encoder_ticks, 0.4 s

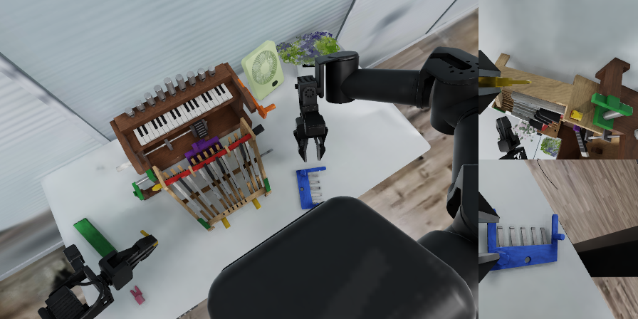R joints -58 -57 93 -77 -15 -40 92, 265 -295 94, -66 18 -73, 47 86 -21, 33. L joints 20 64 -6 -98 138 57 8, 287 232 119, 22 -85 -49, 38 -38 84, 11. Camera 163 28 848, 26 -16 -95, -52 -85 0
1386,1398,3104,1169,1882,1598,3095,33,2276,2774,1976,930,3613,2698,2143,11

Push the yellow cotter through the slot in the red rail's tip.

1335,1447,3191,1221,1825,1601,3127,34,1992,2636,1860,1083,3351,2891,1954,0
